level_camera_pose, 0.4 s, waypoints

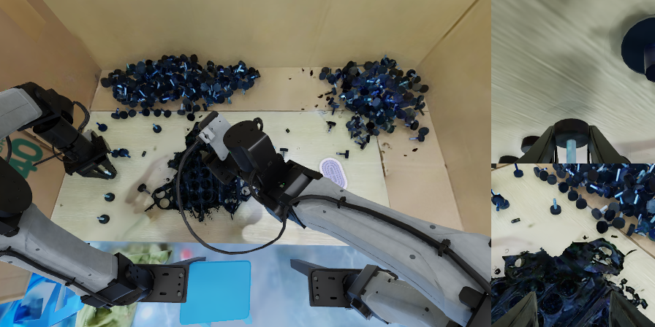R -81 470 210, -64 53 55, 64 -1 77, 49. L -380 582 184, 15 96 -25, 80 3 60, 23. Camera 607, -1 94 34, 100 1 0
R480617303436553555564499577049 L405645296515596475580503560023

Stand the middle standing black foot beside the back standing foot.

R478616301433553552561500579049 L406649295519595475580500560000
